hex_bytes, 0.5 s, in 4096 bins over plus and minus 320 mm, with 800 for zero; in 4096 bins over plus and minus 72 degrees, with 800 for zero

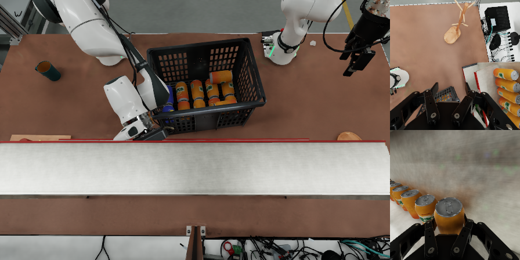R -90 649 52, 45 41 -79, -87 0 -49, 67. L 478 536 399, 7 97 -24, -25 -21 -95, 77. Camera 1019, -1 95 32, 100 1 0

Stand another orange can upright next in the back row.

7AB7DF842800800800B47800800800800800800218
